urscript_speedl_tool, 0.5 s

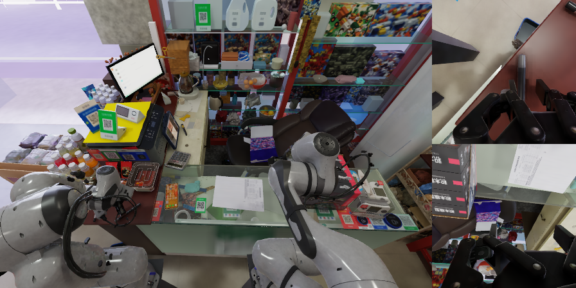R 280 680 488, -2 89 46, -100 1 -6, 89. L -523 995 397, -15 98 -14, -66 0 75, 38. Camera 1044, -1 75 66, 100 1 0

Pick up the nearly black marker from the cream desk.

speedl(in_tool([0.000, 0.000, 0.000, 0.00, 0.00, 0.00]), a=5) # right
rq_move(0) # right
speedl(in_tool([0.000, -0.001, 0.001, 0.00, 0.00, 0.00]), a=5) # left
rq_move(145) # left
